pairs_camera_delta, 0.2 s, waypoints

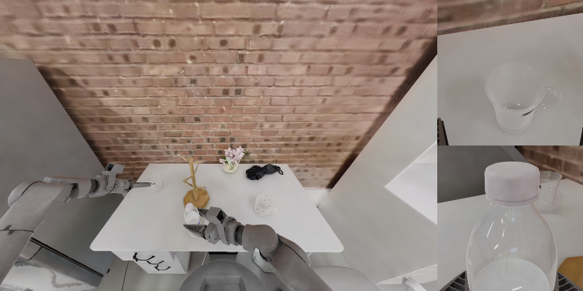R -122 336 562, -80 13 59, 47 -48 74, 70. L -456 214 713, 18 23 96, 97 14 -22, 116. Base. Camera 721, 0 -84 -54

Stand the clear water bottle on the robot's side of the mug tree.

R: position x=-1 y=+1 z=+1 rotation rx=+0.0 ry=+0.0 rz=+0.1 grip=-40 | L: position x=+0 y=+0 z=+0 rotation rx=+0.0 ry=+0.0 rz=-0.1 grip=+1 | base forward=+0 left=+0 turn_left=+0.0
